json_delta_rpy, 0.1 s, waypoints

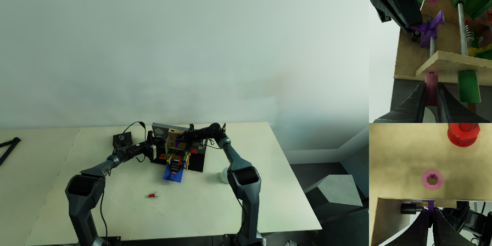R 458 -35 214, 20 81 -55, -98 22 -2, 5. L 474 60 186, 55 -79 -27, -33 8 -94, 14. Camera -54 -41 936, 66 -3 -75, -3 -100 1

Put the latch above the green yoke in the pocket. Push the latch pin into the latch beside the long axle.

{"right": {"position": {"x": 0.2, "y": -0.7, "z": 0.5}, "rotation": {"roll": -0.5, "pitch": -0.5, "yaw": 0.2}, "grip": 0.00}, "left": {"position": {"x": -18.0, "y": -26.9, "z": 6.5}, "rotation": {"roll": -1.4, "pitch": -1.0, "yaw": -4.4}, "grip": 0.00}}
